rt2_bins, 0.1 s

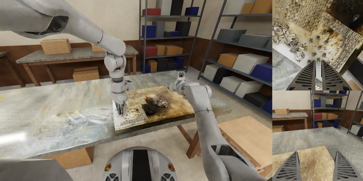R 519 -248 112, 91 -2 -42, -1 -100 2, 119. L 263 118 47, 0 0 -100, -65 -76 1, 19. Base. Camera -235 24 547, 84 0 -55, 0 -100 0

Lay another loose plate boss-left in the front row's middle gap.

0 128 128 128 128 128 128 2 128 128 127 128 129 128 212 128 128 128
